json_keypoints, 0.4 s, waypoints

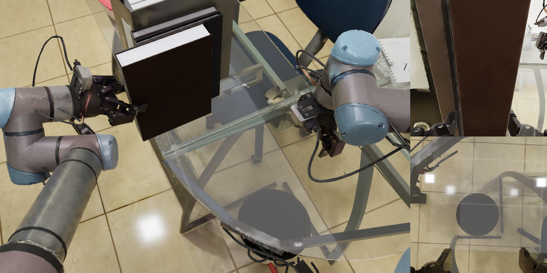R 523 -412 109, -1 1 -100, 100 3 -1, 87. L 771 -53 161, 12 -87 -47, -99 -13 -1, 68. Camera 204 -3 871, 48 -19 -86, -38 -92 -1
{"right": {"points": [523.7, -412.4, 228.7, 469.4, -413.4, 109.0, 576.4, -409.7, 108.4]}, "left": {"points": [756.5, 51.7, 218.0, 727.1, -58.7, 160.9, 814.1, -47.7, 162.1]}}

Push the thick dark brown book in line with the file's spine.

{"right": {"points": [523.7, -412.2, 228.7, 469.2, -413.2, 109.1, 576.6, -409.7, 108.4]}, "left": {"points": [739.8, 98.7, 255.7, 745.3, -9.6, 198.9, 791.6, 2.8, 200.1]}}
